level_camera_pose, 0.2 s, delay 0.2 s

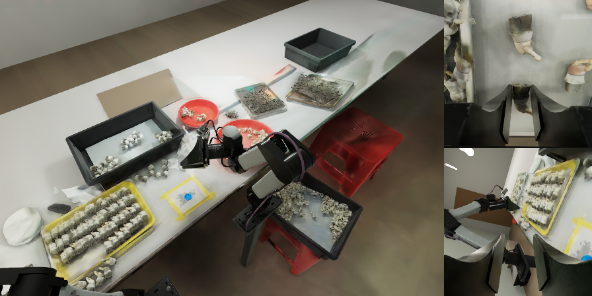R -137 666 499, -99 1 -11, -3 93 37, 39. L -612 818 55, -29 89 35, 76 -1 65, 25. Camera 837, 0 76 65, 100 0 0
R466666375401501489497593537039 L347704264471589535576499565025

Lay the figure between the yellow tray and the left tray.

R466667375401501489497593536040 L347705264471589535576499565039
